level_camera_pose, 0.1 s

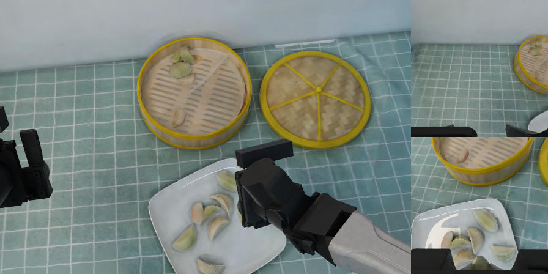R 79 812 209, -34 79 51, 93 19 32, 22. L -286 641 217, -8 68 73, 99 -2 13, 73. Camera 910, 0 92 40, 100 0 0
R520703302466579551593519532022 L428660304492568573599498513073

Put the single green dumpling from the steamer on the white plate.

R524711296469581549594519529017
